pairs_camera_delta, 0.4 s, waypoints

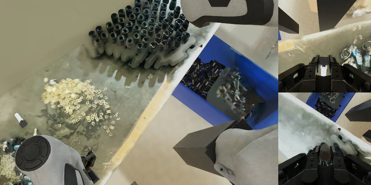R 189 -245 830, 0 20 98, -8 98 -20, 22. L -169 240 802, 9 39 92, -76 62 -18, 20. Camera 892, 0 -20 -98

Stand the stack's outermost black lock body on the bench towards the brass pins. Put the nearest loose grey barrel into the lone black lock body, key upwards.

R: position x=+0 y=+0 z=+0 grip=-22 | L: position x=+3 y=-9 z=-8 rotation rx=+1.6 ry=+0.8 rz=-0.7 grip=-20
